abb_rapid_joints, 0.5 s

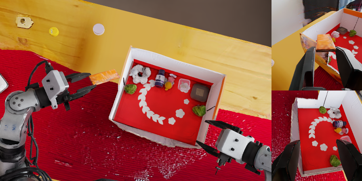R joints -18 -75 -7 -15 43 16 70, 250 -149 187, 22 80 -56, 98 -19 12, 48. L joints -20 49 27 -26 -37 52 -55, 297 161 197, 62 -74 -28, -77 -64 -1, 28. Camera 162 3 857, 21 6 -98, 26 -96 0
T_ROB_R: MoveAbsJ [-17.9,-75.1,-7.1,-15.2,43.2,16.4,70.3], vmax, fine, tool0;
T_ROB_R: g_MoveTo 47.9;
T_ROB_L: MoveAbsJ [-20.3,49.4,26.7,-25.7,-36.9,51.6,-55.0], vmax, fine, tool0;
T_ROB_L: g_MoveTo 27.6;

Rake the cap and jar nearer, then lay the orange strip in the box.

T_ROB_R: MoveAbsJ [-0.5,-73.9,-25.5,-9.1,42.9,9.7,77.0], vmax, fine, tool0;
T_ROB_R: g_MoveTo 48.4;
T_ROB_L: MoveAbsJ [-27.8,39.2,32.1,-27.2,-32.1,77.6,-19.6], vmax, fine, tool0;
T_ROB_L: g_MoveTo 0.0;
